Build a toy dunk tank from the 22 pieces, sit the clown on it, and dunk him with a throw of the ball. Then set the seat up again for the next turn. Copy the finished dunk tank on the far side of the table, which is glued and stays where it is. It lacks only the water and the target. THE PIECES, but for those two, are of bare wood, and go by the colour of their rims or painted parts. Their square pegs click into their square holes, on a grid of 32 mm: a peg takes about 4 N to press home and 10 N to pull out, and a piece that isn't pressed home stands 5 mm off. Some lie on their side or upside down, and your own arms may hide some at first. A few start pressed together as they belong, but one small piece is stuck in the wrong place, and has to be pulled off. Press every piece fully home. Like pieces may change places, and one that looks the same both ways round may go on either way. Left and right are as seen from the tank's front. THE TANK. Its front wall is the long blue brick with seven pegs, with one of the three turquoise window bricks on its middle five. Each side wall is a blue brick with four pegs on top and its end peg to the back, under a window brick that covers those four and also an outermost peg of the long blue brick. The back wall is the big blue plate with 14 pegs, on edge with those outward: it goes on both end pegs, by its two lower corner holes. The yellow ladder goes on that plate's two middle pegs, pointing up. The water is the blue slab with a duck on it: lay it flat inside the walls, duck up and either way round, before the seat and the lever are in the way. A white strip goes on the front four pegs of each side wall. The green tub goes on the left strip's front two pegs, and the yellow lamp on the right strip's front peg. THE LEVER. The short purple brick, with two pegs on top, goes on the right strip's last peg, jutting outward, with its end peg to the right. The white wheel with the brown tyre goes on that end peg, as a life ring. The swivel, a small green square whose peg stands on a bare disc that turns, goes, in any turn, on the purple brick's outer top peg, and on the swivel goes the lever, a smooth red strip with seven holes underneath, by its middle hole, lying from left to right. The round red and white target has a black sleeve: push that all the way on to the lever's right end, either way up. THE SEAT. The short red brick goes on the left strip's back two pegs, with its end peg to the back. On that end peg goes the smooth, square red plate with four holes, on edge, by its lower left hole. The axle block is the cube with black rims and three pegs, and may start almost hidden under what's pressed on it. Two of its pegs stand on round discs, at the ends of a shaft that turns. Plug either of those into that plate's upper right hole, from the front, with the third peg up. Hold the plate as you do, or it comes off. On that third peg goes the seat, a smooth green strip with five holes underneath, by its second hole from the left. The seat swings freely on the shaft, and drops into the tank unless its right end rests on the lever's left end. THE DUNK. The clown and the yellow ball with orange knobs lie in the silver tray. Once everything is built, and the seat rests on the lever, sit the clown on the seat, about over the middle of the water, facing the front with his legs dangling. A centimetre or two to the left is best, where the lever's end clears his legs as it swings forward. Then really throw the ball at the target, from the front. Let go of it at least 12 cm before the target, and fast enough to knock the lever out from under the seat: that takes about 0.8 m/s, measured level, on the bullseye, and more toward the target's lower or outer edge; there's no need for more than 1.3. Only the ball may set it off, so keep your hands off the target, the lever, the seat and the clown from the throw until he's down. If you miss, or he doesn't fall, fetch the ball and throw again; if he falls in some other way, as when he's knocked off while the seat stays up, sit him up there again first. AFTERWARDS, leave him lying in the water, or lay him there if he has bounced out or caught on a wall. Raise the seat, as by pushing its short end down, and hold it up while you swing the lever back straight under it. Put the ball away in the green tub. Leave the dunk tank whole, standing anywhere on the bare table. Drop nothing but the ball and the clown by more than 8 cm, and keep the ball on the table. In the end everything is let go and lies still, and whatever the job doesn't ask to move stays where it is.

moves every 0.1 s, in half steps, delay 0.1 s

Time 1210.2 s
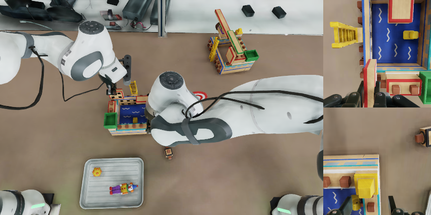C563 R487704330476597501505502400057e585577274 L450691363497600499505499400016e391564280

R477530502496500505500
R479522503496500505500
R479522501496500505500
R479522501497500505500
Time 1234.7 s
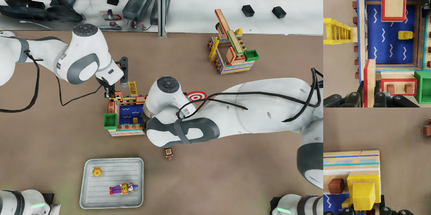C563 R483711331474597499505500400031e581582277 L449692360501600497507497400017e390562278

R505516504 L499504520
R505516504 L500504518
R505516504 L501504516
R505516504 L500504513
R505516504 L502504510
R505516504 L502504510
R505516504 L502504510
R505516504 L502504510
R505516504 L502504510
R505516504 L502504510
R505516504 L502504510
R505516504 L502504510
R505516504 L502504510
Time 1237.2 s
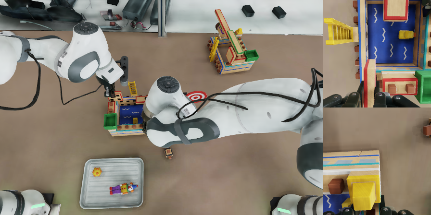C563 R483711331474597499505500400031e581582277 L449692361501600496507496400017e390563279

R505516504 L503500504
R505516504 L503500504
R505516504 L503500504
R505516504 L503500504
R505516504 L503500504
R505516504
R505516504
R505516504
R505516504
R505516504
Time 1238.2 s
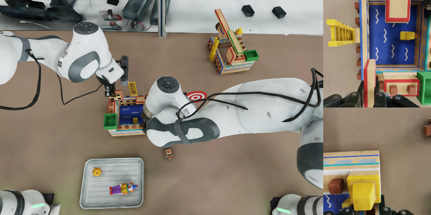C563 R483711331474597499505500400031e581582277 L449692361501600497507496400017e390563279

R505516504
R505516504 L497506496
R505516504 L495512496
R505516504 L494518495498498499490
R505516504 L493520492
R505516504 L493516492
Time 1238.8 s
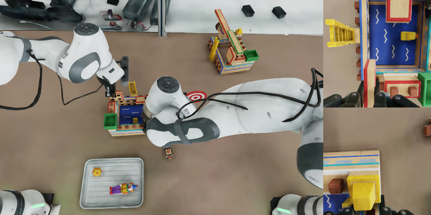C563 R483711331474597499505500400031e581582277 L449694362501600496507496400016e391563280

R505516504 L495510493
R505516504 L495504493
R505516504 L495500493
R505516504 L495498493
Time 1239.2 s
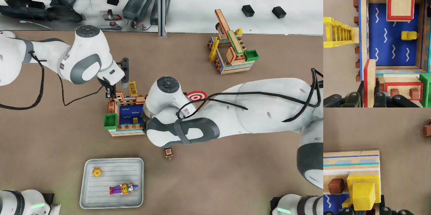C563 R483711331474597499505500400031e581582277 L449695362501600496507496400016e391564281

R505516504 L495498493
R505516504 L495500493
R505516504 L494500495
R505516504 L494498495
R505516504 L494498495
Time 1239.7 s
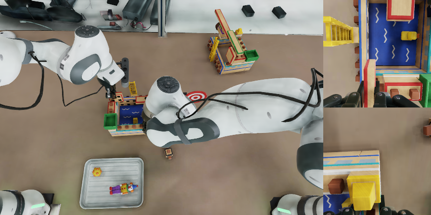C563 R483711331474597499505500400031e581582277 L449696361502600496508496400016e391564281

R505516504 L495498496
R505516504 L496496494
R505516504 L496496494
R505516503 L496496489
R505516503 L496496485
R506516501 L496496480499500502490
R506516501499502497490 L496494476
R506516501 L497492479
R506516501 L498492481
R506516501 L496492480
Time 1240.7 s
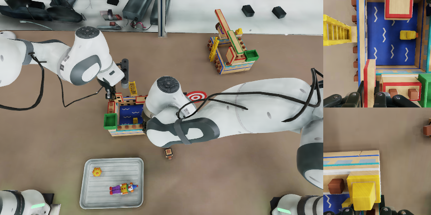C563 R483711331474597499505500400031e581582277 L449696361501600495508495400016e391564281

R506516501 L495492482
R506516501 L495492482
R506516501 L495492482
R506516501 L495492482
R506516501 L495492482
R506516501 L495492482
R506516501 L497492483
R506516501 L496494485
R506516501 L496496485
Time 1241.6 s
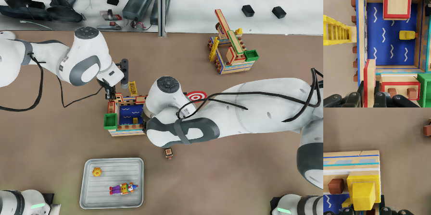C563 R483711331474597499505500400031e581582277 L449696360502600496508496400016e391563280

R506516501 L496496485
R506516501 L496496485
R506516501 L496498485
R506516501 L496496485
R506516501 L496498485
R506516501 L496498485
R506516501 L496498485
R506516501 L496498485
R506516501 L496498494
R506516501 L497498501
R506516501 L497498507
R506516501 L497498512499500502490
R506516501 L497498516
R506516501 L495498520
R506516501 L496498518
R506516501 L495498515
R506516501 L496498513
R506516501 L495498511
R506516501 L495498511
R506516501 L495498511
R506516501 L495498511
R506516501 L495498511
R506516501 L496498509
R506516501 L497498510
R506516501 L499498511
R506516501 L499498511
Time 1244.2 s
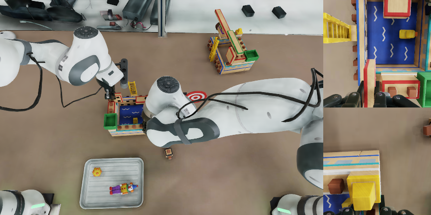C563 R483711331474597499505500400031e581582277 L448696360501600496508496400017e391563280

R506516501 L499498511
R506516501 L499498511
R506516501 L502498510
R506516501 L502498510
R506516501 L504500511
R506516501 L502502510
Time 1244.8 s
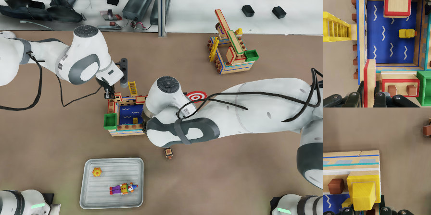C563 R483711331474597499505500400031e581582277 L448695360501600495508495400017e391563280

R506516501 L502502510
R506516501 L502502514
R506516501 L501502521
R506516501 L503502517
R506516501 L503504512
R506516501 L504506506
R506516501 L504506502
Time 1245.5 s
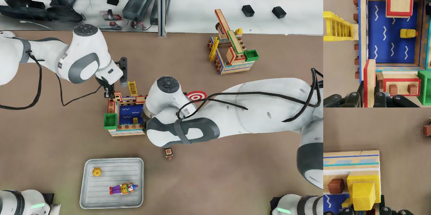C563 R483711331474597499505500400031e581582277 L448695361501600495509495400017e390563280

R506516501 L504506502
R506516501 L504506502
R506516501 L504506502
R506516501 L505506504
R506516501 L505506504
R506516501 L505506504
R506516501 L505506504
R506516501 L505506504
R506516501 L503506504
R506516501 L503506504
R506516501 L503506504
R506516501 L503506504
R506516501 L503506504
R506516501 L503506504
R506516501 L502504501
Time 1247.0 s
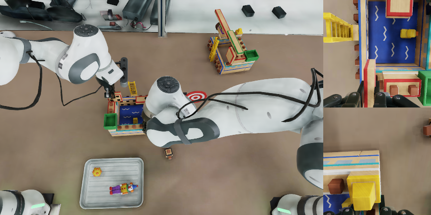C563 R483711331474597499505500400031e581582277 L448695361501600496508496400016e391563280

R506516501
R506516501
R506516501
R506516501
R506516501 L501500498
R505516503 L501500494
R505516503 L500502491
R505516504 L501502489
R505516504 L498502486
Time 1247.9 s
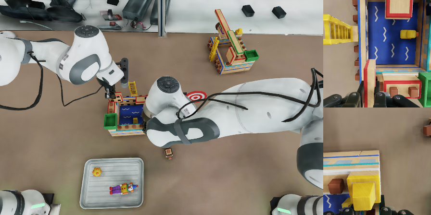C563 R483711331474597499505500400031e581582277 L448695361501600496508496400016e391564281

R505516504 L497502483498500499490
R505516504 L496500485
R505516504 L493496488
R505516504 L499502488
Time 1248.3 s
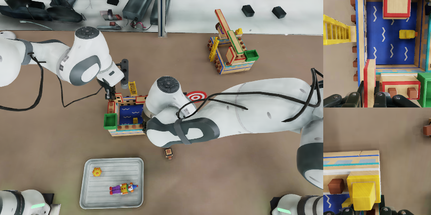C563 R483711331474597499505500400031e581582277 L449696360501600496507496400016e391564280

R505516504 L503506488
R505516504 L502496487
R505516504 L500484487
R505516504 L493494488
R505516504 L488500488
R505516504 L486502487
R505516504 L493504488
R505516504 L497506488
R505516504 L503506488
R505516504 L500500487
R505516504 L499496484
R505516504 L497494483
R505516504 L497494483
R505516504 L497494483
R505516504 L496494485
R505516504 L496494485
R505516504 L496494485
R505516504 L496494485
R505516504 L496494485
R505516504 L496494485
R505516504 L496494485
R505516504 L496494485
R505516504 L496496485
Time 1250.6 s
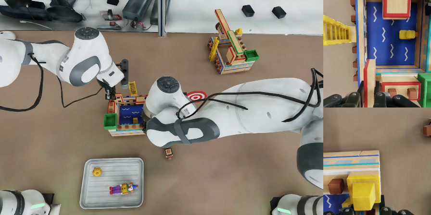C563 R483711331474597499505500400031e581582277 L449696360501600496507496400016e391564280

R505516504 L496496485
R505516504 L496498485
R505516504 L498500486
R505516504 L498500486
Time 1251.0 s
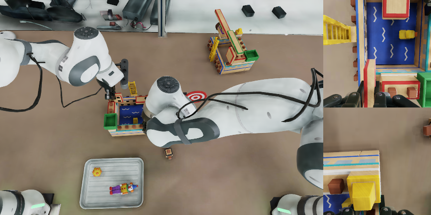C563 R483711330474597499505500400031e581582277 L448695360501600496507496400017e391563280

R505516504 L498500486
R505516504 L498500486
R505516504 L498500486
R505516504 L498500486
R505516504 L498500486
R505516504 L498502486
R505516504 L498500495
R505516504 L496500503
R505516504 L498498508500500500490
R505516504 L498498514
R505516504 L496498518
R505516504 L497498521499498502490
R505516504 L496498518
R505516504 L497498516
R505516504 L500498513
R505516504 L501496512
R505516504 L501496512
R505516504 L501498512
R505516504 L501498512
R505516504 L501498512
R505516504 L501498512
R505516504 L501498512
R505516504 L501498512
R505516504 L501498512
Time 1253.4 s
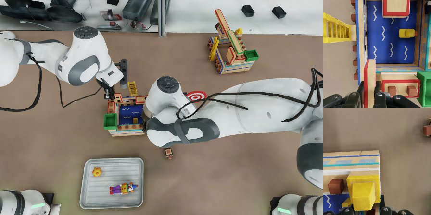C563 R483711330474597499505500400031e581582277 L448695360501600496507496400017e390563280

R505516504 L501498512
R505516504 L504500511
R505516504 L504502511
R505516504 L504502511
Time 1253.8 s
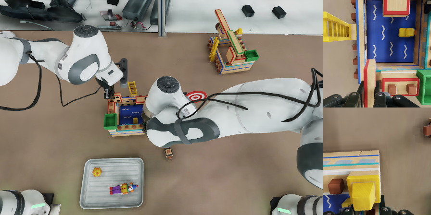C563 R483711330474597499505500400031e581582277 L448695360500600495508495400017e390563280

R505516504 L504502511
R505516504 L502500514507494499490
R505516504 L501500516512490499490
R505516504 L500498513516486499490
R505516504 L497498510520486501490
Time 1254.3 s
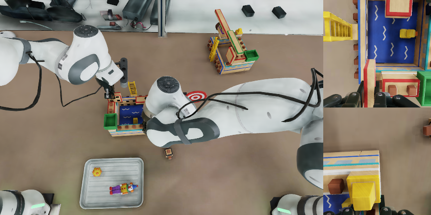C563 R483711330474597499505500400031e581582277 L448695361501600496511496401017e391563280

R505516504 L495498502520486501490
R505516504 L491496496521486501490
R505516504 L487494494521488501490
R505516504 L486490493521488501490
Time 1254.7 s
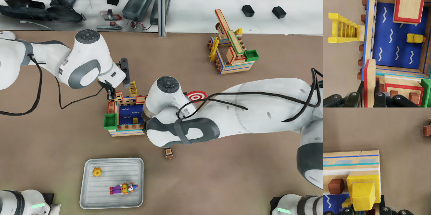C563 R483711330474597499505500400031e581582277 L449695361500600502517502402017e391563279

R505516504 L487490494516492499490
R505516504 L490492497512496497490
R505516504 L491492500510498498490
R505516504 L491494505510500498490
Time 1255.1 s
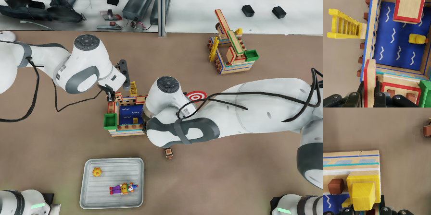C563 R483711330474597499505500400031e581582277 L448695360499600507522507403016e390562276

R505516504 L494494504509500500490
R505516504 L494496504507500499490
R505516504 L495496502507500499490
R505516504 L494496504507500499490
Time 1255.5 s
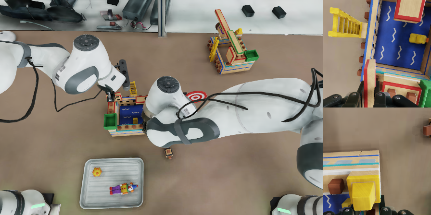C563 R483711330474597499505500400031e581582277 L448695360499600508523508403016e390561276

R505516504 L494496504507500499490
R505516504 L494496504507500499490
R505516504 L495496502507500499490
R505516504 L495496502507500499490
R505516504 L495496502507500499490
R505516504 L495494502505500498490
R505516504 L495494502505502498490
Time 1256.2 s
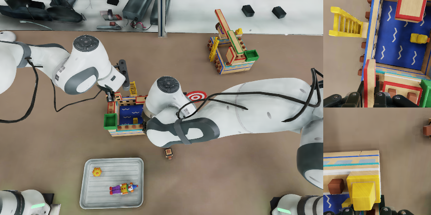C563 R483711330474597499505500400031e581582277 L448695360499600508523508403016e390561276

R505516504 L497494501505502498490
R505516504 L497496501505502498490
R505516504 L497496501
R505516504 L497496501
R506516505 L496498494
R506516505 L496498489
R505516507501504498490 L495500482502500501490
R505516507 L496498480
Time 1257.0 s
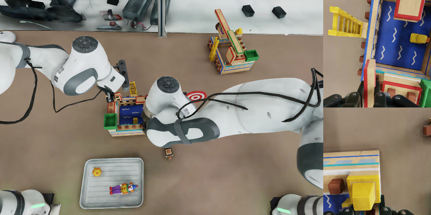C563 R483711330474597499505500400031e581582277 L448695360499600509523509403016e390561275

R505516507 L497498483
R505516507 L497500483
R505516507 L499502484
R505516507 L502504483
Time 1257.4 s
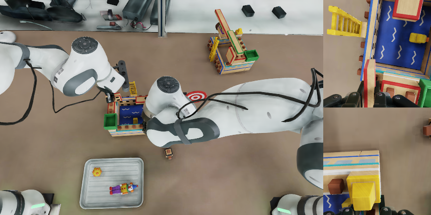C563 R483711330474597499505500400031e581582277 L447695359499600510523510403016e390561275

R505516507 L506506483
R505516507 L509508482
R505516507 L510510483501500498490
R505516507 L515514483
R505516507 L513512482
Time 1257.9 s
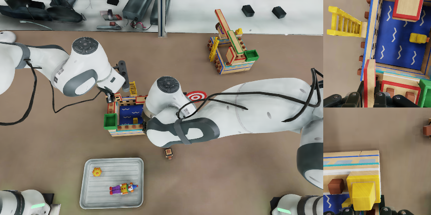C563 R483711330474597499505500400031e581582277 L448695359499599510523510403017e390561275

R505516507 L511512481
R505516507 L509512482494504499490
R505516507 L507512486489508499490
R505516507 L507512486486512498490
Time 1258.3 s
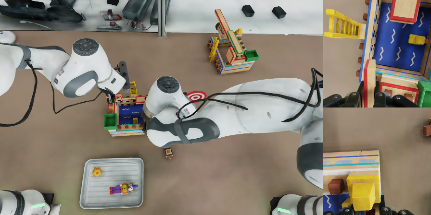C563 R483711330474597499505500400031e581582277 L448695359499599510522510403017e390561275

R505516507 L507512486481514498490
R505516507 L507512486479516499490
R505516507 L509512486476516499490
R505516507 L508514488476516499490
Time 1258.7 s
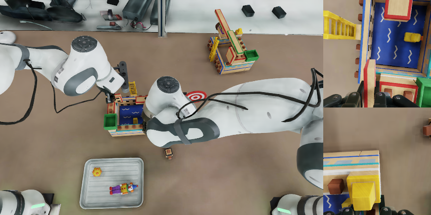C563 R483711330474597499505500400031e581582277 L448695358500600507517507402017e390561275

R505516507 L509514491477516498490
R507516508 L507512490479512499490
R507516508 L503510490483508498490
R507516508 L501510489487504500490
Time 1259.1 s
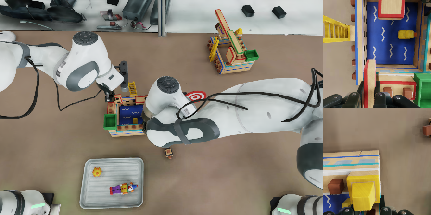C563 R483711330474597499506500400032e581582277 L448695358500600500510500400017e390562277

R505516507 L500508487487504500490
R505516507 L500508487489504499490
R507516508 L500508487489504499490
R507516508 L499508488489502499490
R507516508 L499508488489502499490
R507516508 L499508488489502499490
R505516507 L499508488489502499490
R507516508 L499508488489502499490
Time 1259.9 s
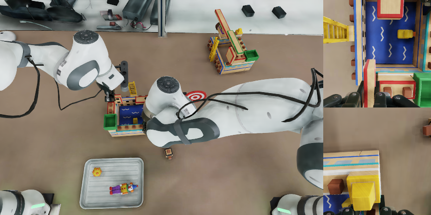C563 R483711330474597499506500400032e581582277 L448695358500600499509499400017e390562277

R507516508 L501508489489502499490
R506516510 L502508492491502500490
R506516510 L503508495
R506516510 L503508495
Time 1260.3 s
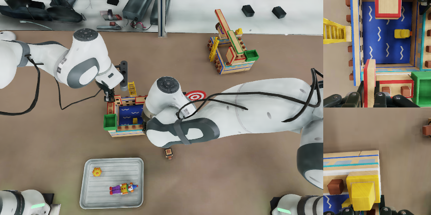C563 R483711330474597499506500400032e581582277 L448695357501600495508495400017e390562278

R506516510 L501508494
R506516510 L501506494
R506516510 L501506494
R506516510 L501506494
R506516510 L501506494
R506516510 L501506494
R506516510 L501506494
R506516510 L501506494
R506516510 L501506494
R506514516500508500490 L500506487
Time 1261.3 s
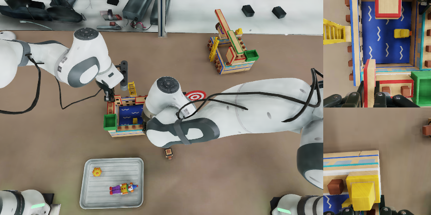C563 R483711330474597499506500400032e581582277 L448695357500600495508495400017e390562278

R505514522500510500490 L500508478496498500490
R505512527502512501490 L500508473
R504512533502514501490 L499508466495498502490
R503510539504518502490 L498510459493496501490
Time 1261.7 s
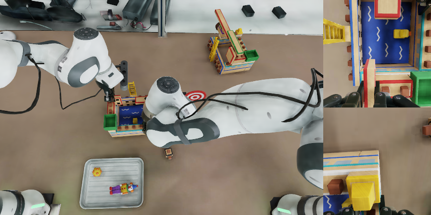C563 R483711330474597499506500400032e581582277 L448695357501600494509494401017e390562278

R502510546503520504490 L497510452490496502490
R502510546503518504490 L497510452492496503490
R502510546503518504490 L497510452492496503490
R502510546504516502490 L497510452492496503490
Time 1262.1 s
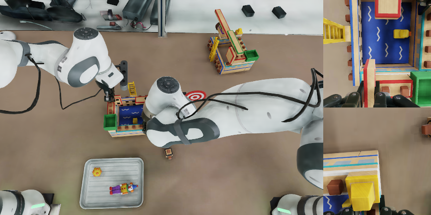C563 R483711330474597499504500400032e581582277 L448695357501600494509494401017e390562278

R502510546504516502490 L497510452492496503490
R502510537504514502490 L498508459495498502490
R503512530502510501490 L497508465
R503512526502508501490 L496506471497498501490
R504514520502506501490 L498506477
R505514513501504498490 L497506483500498500490
R507516508501500498490 L496504489
R506516505 L497504492503498499490
R506516505 L497504492
R506516505 L497504492
R506516505 L497504492
R506516505 L497504492
R506516505 L497504492
R506516505 L497504492
R506516505 L497504492
R506516505 L497504492
R506516505 L497504492
R506516505 L497504492
R506516505 L497504492
R506516505 L497504492
R506516505 L497504492
R505510504 L496502494
R502506501 L497502496500500500490
R502504501 L497500496
R502504501 L497500496500500500523
R502504501 L497500496500500500524
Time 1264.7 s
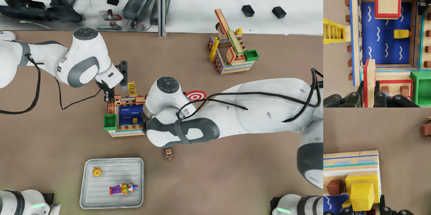C563 R483711330474597499504500400032e581582277 L448695357501600494509494401017e390562278

R502504501 L497500496500500500524
R501504503 L499500497500500500517
R501504503 L504500497500500500505
R501504503 L504498500
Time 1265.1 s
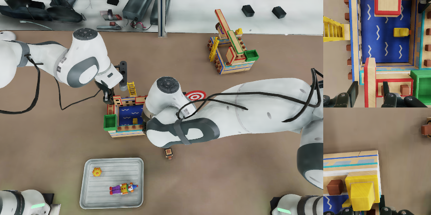C563 R483711330474597499505500400032e581582277 L447695356501600493509493401041e390562278

R501504503 L504498502
R501504503 L504498502
R501504503 L504498502
R501504503 L505498503
R501504503 L505498504
R501504503 L505498504
R501504503 L505498504
R501504503 L505498504
R501504503 L505498504
R501504503 L505498504
R501504503 L505498504
R501504503 L505498504
R501504503 L505498504
R501504503 L505498504
R501504503 L505498504
R501504503 L505498504
R501504503 L505498504
R501504503 L503498504
R501504503
R501504503 L496498503
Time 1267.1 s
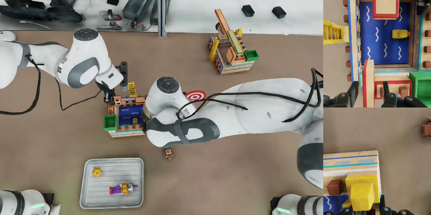C563 R483711330474597499505500400032e581582277 L448695356501600494509494401041e390562278

R501504503 L496496505
R501504503 L495496506
R501504503 L495496506
R502502501 L495468506
R500500500 L494440508
L460414510502494501500
L425392508500490500500
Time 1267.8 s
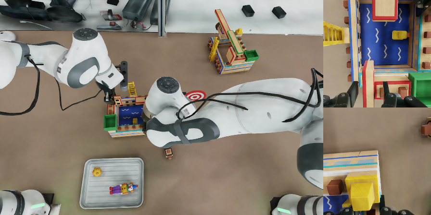C563 R483711330474597499505500400032e581582277 L449693356502600494509494401041e389562277

R500500500500500500525 L375400506499478502500
R500500500500500500525 L335416501499470502500
R500500500500500500525 L313436492499462502500
R496496503502500501518 L309446486499458502500
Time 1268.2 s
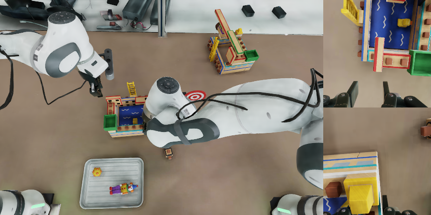C563 R484713329475597498505499400046e581582277 L434681358502600495520495402041e381557269

R497462507503500504505 L314450481499454502500
R500432509 L318450481499454502500
R511388510 L326450483499458502500
R524350509502500501500 L332450486499462502500
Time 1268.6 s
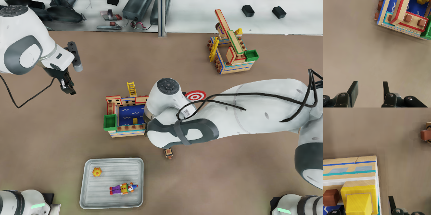C563 R484713330475597498504499400057e582581277 L407676357504600495542494409041e372554258

R547320509 L352456489500470504500
R566306510500502496500 L369460490500476504500
R597320516501504494500 L397468493499484506500
R623344521500504491500 L415472492498492508500
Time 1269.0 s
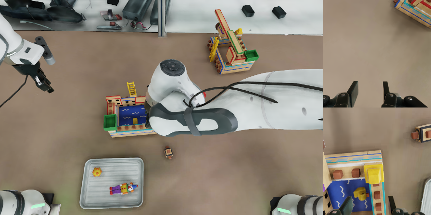C563 R488692333476597497504498400057e590573273 L388671356507600496556492418041e367553251

R652390531501504489500 L439478493500498509500
R666428538503504488500 L456482494500500509500
R674456539503502488500 L465484494500502509500
R675470538503500488500 L467484495500502509500
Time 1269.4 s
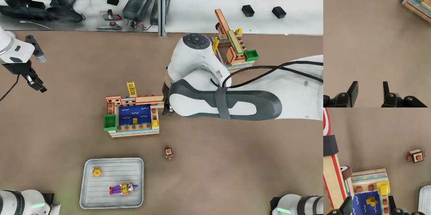C563 R509678339481598497499496400057e602563268 L383670356508600496559492420041e366553249

R673474537503498490500 L467484495500502509500
R672472539503498490500 L468482498500502509500
R671468538503498488500 L468482498500502509500
R669466537503498488500 L468482498500502509500
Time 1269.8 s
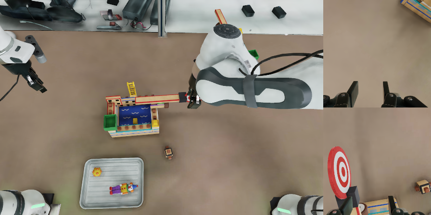C563 R534679346488599496495495400057e611559265 L383670356508600496559492420041e366553249

R667466536503498488500 L468482498500502509500
R665468535503500488500 L468482498500502509500
R666468538502500487500 L472484498499502506500
R664470537502500487500 L481486498
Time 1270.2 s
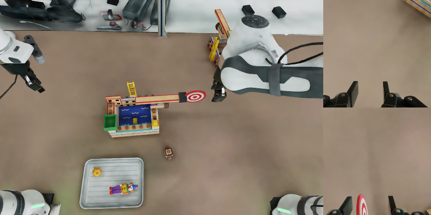C563 R560678354495600496492495400057e618557264 L380669356505600496559494419041e365553249

R663470539503498488500 L491492500
R663470541503498488500 L495496502
R662470538503498488500 L496498503
R661470540503500488500 L496500503
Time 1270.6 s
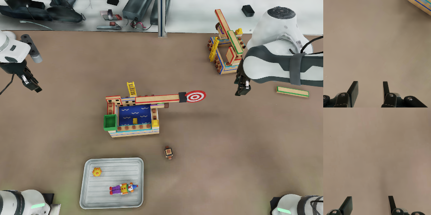C563 R585678361502600495489495401057e623557264 L379668355505600496559494419041e365553247

R659470539503500488500 L496500503
R658470541502500486500 L496500503
R659470543502498486500 L496500503
R658470550502498486500 L496500503
